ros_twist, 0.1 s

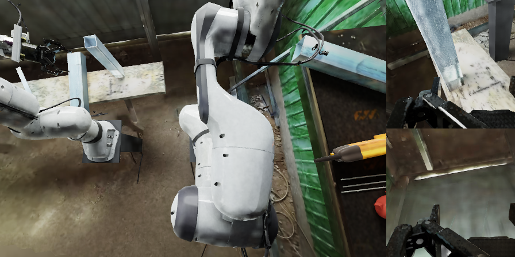R 347 -352 407, 49 0 -87, 3 100 2, 88. L 323 366 195, -7 -89 -46, -96 19 -22, 87. Camera -113 -212 948, 14 0 -99, -1 -100 0

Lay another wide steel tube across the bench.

right_twist: {linear: {x: 0.000, y: 0.000, z: 0.000}, angular: {x: 0.00, y: 0.00, z: 0.00}}
right_gripper: {position: 0.088}
left_twist: {linear: {x: 0.019, y: -0.033, z: 0.049}, angular: {x: -0.44, y: 0.34, z: 0.52}}
left_gripper: {position: 0.088}
